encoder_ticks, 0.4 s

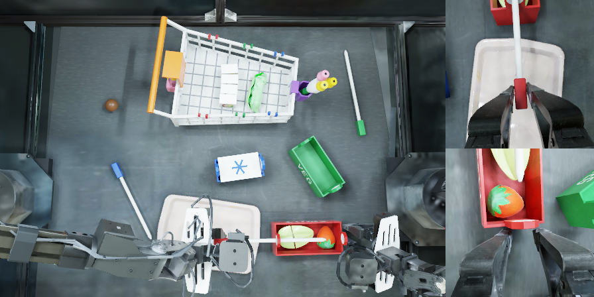R joints 54 -16 66 -48 48 87, -76 -275 48, 27 47 -84, 95 1 31, 23. L joints -14 15 20 21 26 -32, -87 -7 75, 3 -52 -85, -100 -2 -2, 13. Camera 0 1 862, 14 -1 -99, 0 -100 1
2666,1864,2800,1496,2593,3034,23,1889,2215,2273,2291,2348,1679,13

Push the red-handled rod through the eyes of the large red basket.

2666,1864,2800,1496,2593,3034,22,1900,2254,2206,2265,2370,1713,0
